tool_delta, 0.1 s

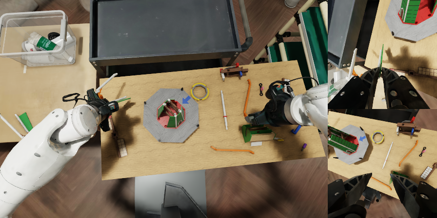R 310 637 126, -23 97 10, 91 18 36, 45. L -211 690 183, 8 90 43, 33 38 -86, 3. Camera 861, 0 97 24, 100 0 0

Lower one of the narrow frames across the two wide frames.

R500500500500500500499 L535502486496493518497
